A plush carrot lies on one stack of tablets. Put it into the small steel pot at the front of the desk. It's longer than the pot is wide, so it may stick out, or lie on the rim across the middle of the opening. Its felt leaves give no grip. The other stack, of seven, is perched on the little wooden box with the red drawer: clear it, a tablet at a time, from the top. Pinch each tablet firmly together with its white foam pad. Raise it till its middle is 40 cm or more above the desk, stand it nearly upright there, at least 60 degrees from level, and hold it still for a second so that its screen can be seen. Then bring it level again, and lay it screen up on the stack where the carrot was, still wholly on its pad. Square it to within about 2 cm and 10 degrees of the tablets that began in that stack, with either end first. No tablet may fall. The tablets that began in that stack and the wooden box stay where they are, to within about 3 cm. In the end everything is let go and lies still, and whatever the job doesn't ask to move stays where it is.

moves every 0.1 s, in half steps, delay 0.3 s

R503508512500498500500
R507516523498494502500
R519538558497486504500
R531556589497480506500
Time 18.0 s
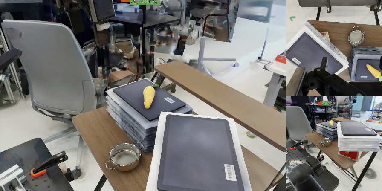C531 R477539352510599506439501580088e367470287

R544578625495472509495
R555590648494468513495
R563598661492464513494
R567600667490464515500
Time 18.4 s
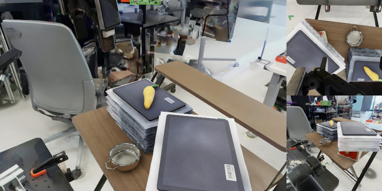C531 R479546361508600505434502575087e374469292

R570600671490464513500
R570598673492464513500
R572598672491462511495
R572598670491462511495
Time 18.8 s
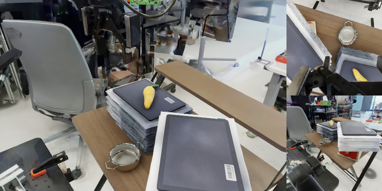C531 R485561382502600499422502562081e393467307

R574596668489464509494
R573596664487464508500
R570590652485464506500
R567586645483466506500
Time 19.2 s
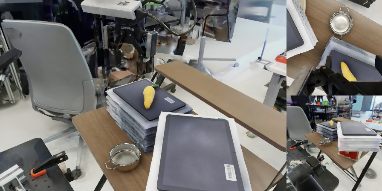C531 R492576405497600495412500547076e413474327

R562572625484470504500
R558560610486474502500
R548540581490480501500
R540524559492486499500
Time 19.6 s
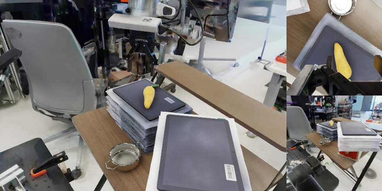C531 R499590426495599488405499532074e427489344

R531506534494490499500
R523494519496494499500
R515488508496496499500
R510486503
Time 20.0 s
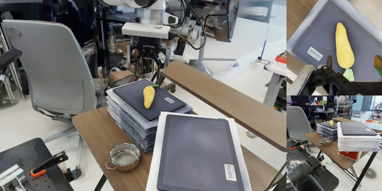C531 R503598436495599485403499525074e433501354

R508488501496496499500
R508490499496496499500
R506492501
R504496501
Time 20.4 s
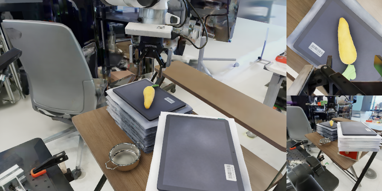C531 R504597437495599484403499524074e434504356

hold
hold
hold
hold
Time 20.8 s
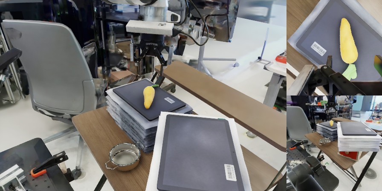C531 R505596437496598483403500523074e434505356

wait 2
R498506496
R498512496500496500500
R497530492500492500500
R497548490500488500500
R495570489502484500500
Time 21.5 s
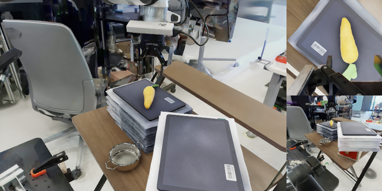C531 R505597437496598483403500523074e435506356

R497586488502480500500
R496586486504480498500
R496578486504482498500
R497558488506486499479
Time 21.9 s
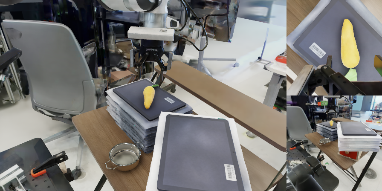C531 R505604436496598481401499515074e435507357

R495540491506490499479
R497520494506494499460
R498510496506496499460
R498504498506498499460
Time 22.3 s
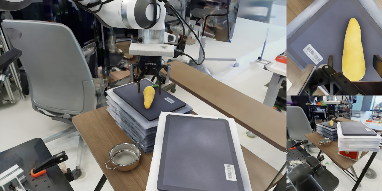C531 R505614434498598480400500507060e436509358

R498504498506500499460
R498504498504500499469
R498504498504500498470
R498504496504500499470
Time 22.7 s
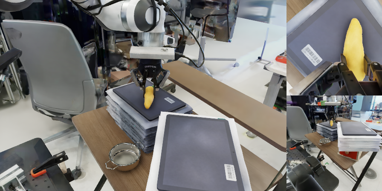C531 R505615434498598481400499506030e436509357

R495502495502500500470
R495498495
R495498495
R496500497
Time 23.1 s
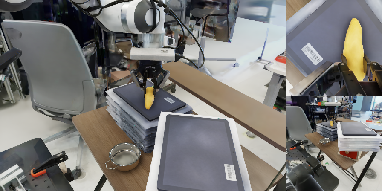C531 R505616435499598482400500506030e436509357

R498500498
hold
hold
hold
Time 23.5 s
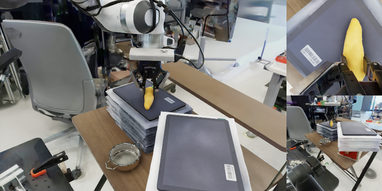C531 R504616434499598482400500506030e436507356

hold
R502488500
R502478500
R499454496502504500490
R497434492502506500490
R489426475504518499490
R476428457506528501490
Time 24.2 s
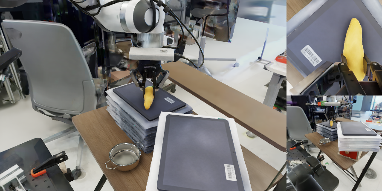C531 R505614434499599483400500506030e436506356

R461448432510546503490
R451468415516558502490
R445484402522568499490
R440490389524574495490
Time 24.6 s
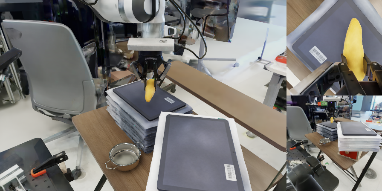C531 R505605431500599485401502515030e433499351

R434490379523580493490
R430486374523584489490
R427484370524588485490
R427484368524592483490
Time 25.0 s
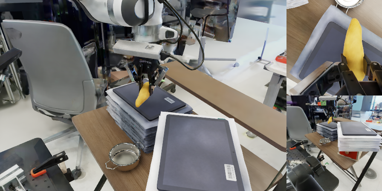C531 R500604417500600496412502547030e426486341

R434496379522590481490
R442510394520586481490
R462538426516576480490
R482562456512566482490
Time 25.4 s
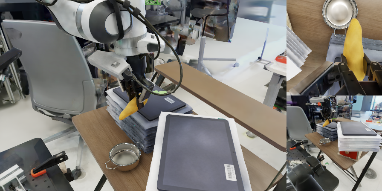C531 R492605399509600504440502580030e416475329

R500578482508556485490
R514584498506548487490
R523572509505538489490
R528558513503528492490
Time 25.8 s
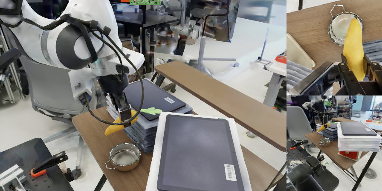C531 R486612388520598505471501596030e412472325

R530536514501518494490
R534516514499512494490
R536504516499508496490
R536498516499504496490
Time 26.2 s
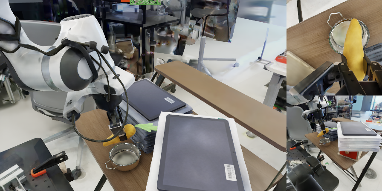C531 R484622387524597504485499599030e415475330

R534498514
R532500512
R528502511
R519504508
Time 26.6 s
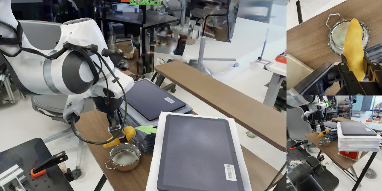C531 R485622388524597504487499599030e416476332

R509506505
hold
hold
R496498497
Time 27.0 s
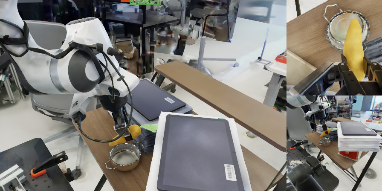C531 R489622389526597504488499599030e417477333

R497496494
R497496494
R498494496
R496494497
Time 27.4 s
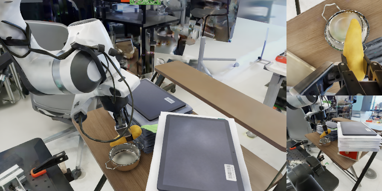C531 R489623390526597504488500599030e417477334

R496494499
R496494499
R496494499
R496496499
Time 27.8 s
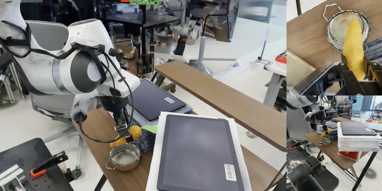C531 R489623389526597503488500599030e417477334

R496498499
R496500499
R496502499
R496502499
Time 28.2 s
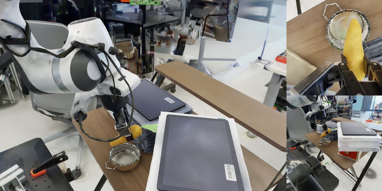C531 R489622389526597503488500599030e417477333

R496502499
hold
hold
hold
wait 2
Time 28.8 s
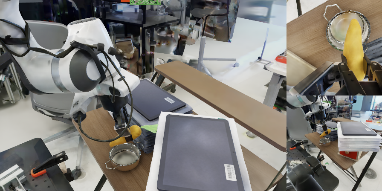C531 R489622389525597503488500599030e417477333

R502508502
R504516501
R508534501
R512554500
R516572502
R521584505
R521580507
R522570511
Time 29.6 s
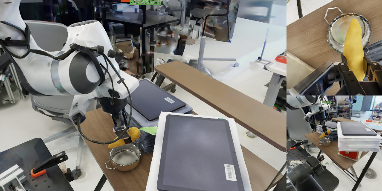C531 R488626388524597503488500599030e418479335

R522554515
R518544514
R516538512
R513534510
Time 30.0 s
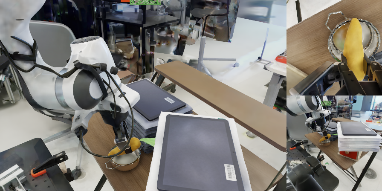C531 R489633388524597503487500599029e422482340

R513532508499502496515
R513530508499502496515
R511528509500502498523
R511526509502500498516
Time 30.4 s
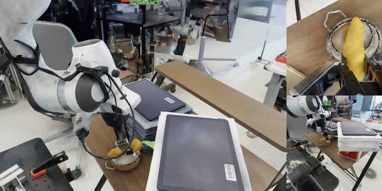C531 R489635388524597503487500599029e422484342

R513514506502500498507
R510504503
R506494499
R502490500
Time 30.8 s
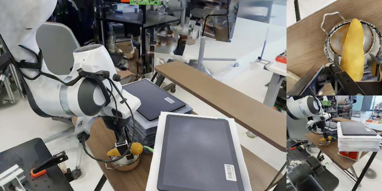C531 R490639389525597503488500599053e423486345

R498490498
R496492497
R496492497
R496492497
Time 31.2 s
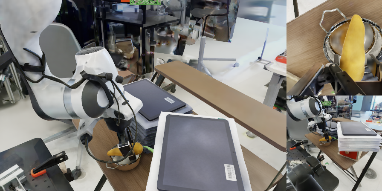C531 R491639390526597503488500599053e424487346

R496494497
R495496495
R493498493
R493500493
R493500495
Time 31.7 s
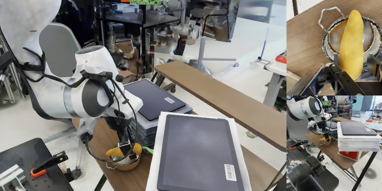C531 R491638390526596504488500599053e424487345

R496500499
hold
hold
hold
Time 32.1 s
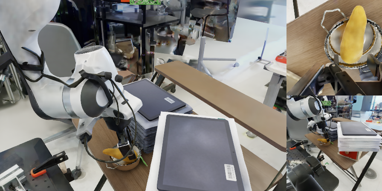C531 R490638389526597503489500599053e424487345

R500494500
R502486500
R500464500
R498446498
R491416495
R485394492
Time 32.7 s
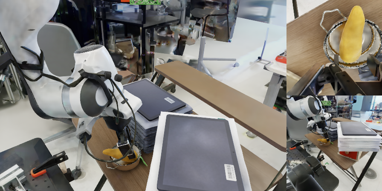C531 R491637390526597504489499599053e423485343

R480378488496490501500
R474370485494484499500
R475386477489460495493
R478402471483440492493
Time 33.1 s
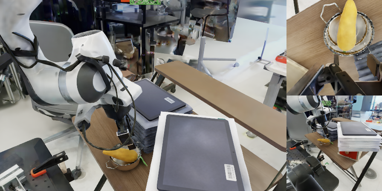C531 R491625390527596504488500599053e418479336

R483430464476416487493
R489450459470398484500
R492464457463388480500
R497468460461382479500
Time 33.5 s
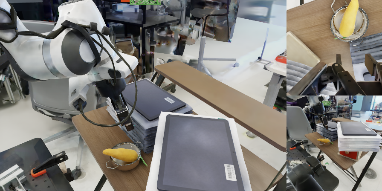C531 R489608388530595505463507592046e410472324

R499468464461380477500
R500466468461380477500
R500466470459380477494
R500464470459380475494
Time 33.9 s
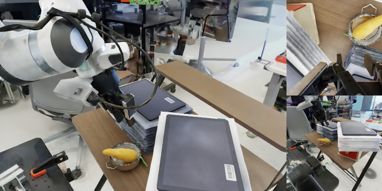C531 R488603381538593505421529553044e405469316

R500464472456382473493
R500464470454382474500
R500464472452384472500
R500462472450386470500
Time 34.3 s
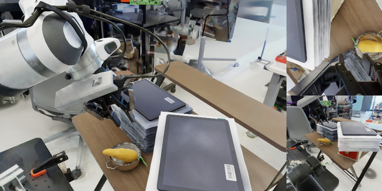C531 R488599376545589509412546491037e402467309

R503462473446388469496
R505464473443392467500
R509466477435398466494
R515468476429404465500
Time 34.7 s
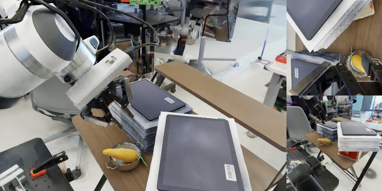C531 R489594370552584513442546433034e398467303

R523472477419412464494
R527472476411418463500
R529474478405422468494
R529476478399426470500
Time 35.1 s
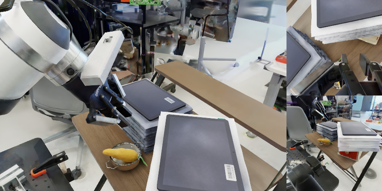C531 R491590366561578513492522403027e394466300

R529476476394430477495
R529478476391434482500
R527480476388438492495
R528482478387444498500
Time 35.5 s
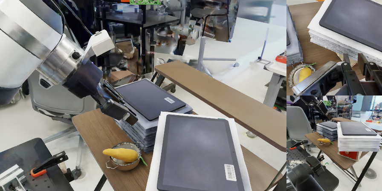C531 R495586362571570500530470409021e391466299

R524486483394452505500
R525490489400458509500
R520498497423470512500
R517504504441480513500
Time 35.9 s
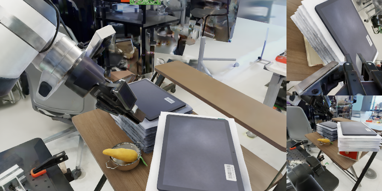C531 R499582356578560485548426453016e390466301

R512510513465490510500
R508512515481496508500
R504514518491500507500
R502514518495502507500
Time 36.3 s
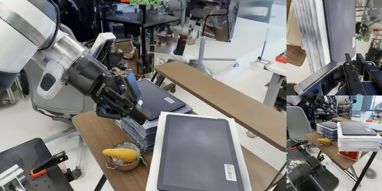C531 R501579353580555476554417487016e391466303

R502514518497502506500
R502514518497502506500
R502512516497502506500
R503510512
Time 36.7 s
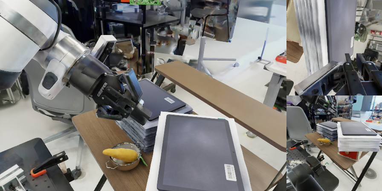C531 R502579354580555475555417491016e392466304

R503506506
R502504500
hold
R499498496
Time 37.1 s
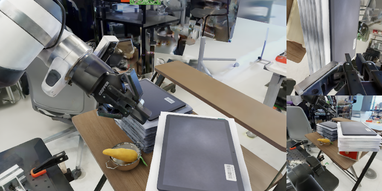C531 R502581356578557473557418491016e393466306

R499496496
R498496498
R498496498
R498496500
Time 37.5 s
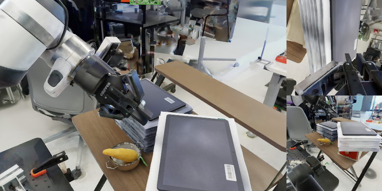C531 R502582356578557473557418491016e394466307

R498496498
R498496498
R498496498
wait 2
R496502499
R496504499
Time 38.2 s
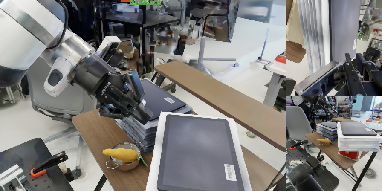C531 R502581356578557473557418491016e394466306

R496504499
R496502499
hold
hold
hold
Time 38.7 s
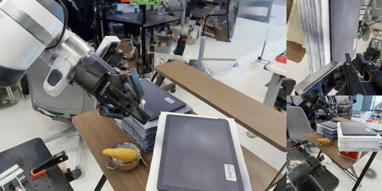C531 R502581356578557473557418491016e394466306

hold
hold
hold
R502508502
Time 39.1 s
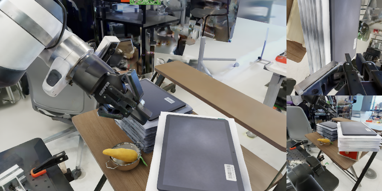C531 R502581355578557473557418491016e394466306

R502516502
R504534501
R508552501
R512574502
R517590504
R519594506
R521592509
R526572513
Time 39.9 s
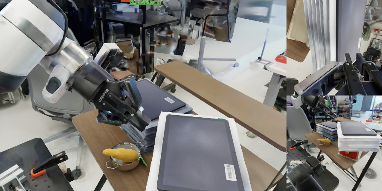C531 R501587354578557473557418492016e397467309

R526556515
R526536515
R524524513
R522516513
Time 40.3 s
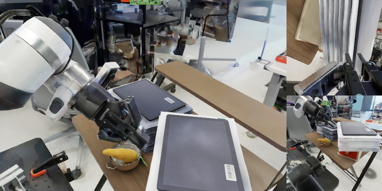C531 R501598354577557472557418492016e403468315

R520512512
R520510512
R517512510
R515512508
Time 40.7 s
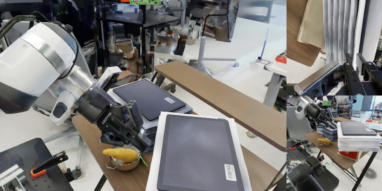C531 R502599354577557472557418492016e406469318

R511512505
R506508503
hold
hold
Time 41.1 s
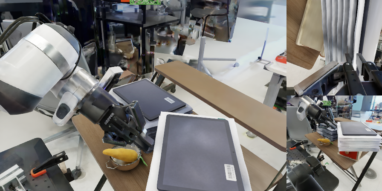C531 R504600355578557473557418491016e407470319

R498496500
R498494500
R498496498
R496496499
